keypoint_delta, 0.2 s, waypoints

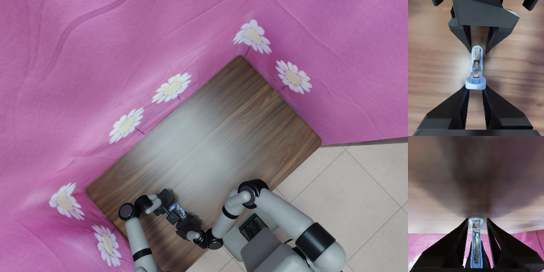R -94 1192 -287, -36 85 39, -73 0 -68, 36. L -149 1153 -226, 32 90 -29, -69 1 -73, 23. Camera 1205, 0 100 7, 100 0 0

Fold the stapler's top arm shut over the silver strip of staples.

R501502501495500495507500507 L500499500502500504496500497
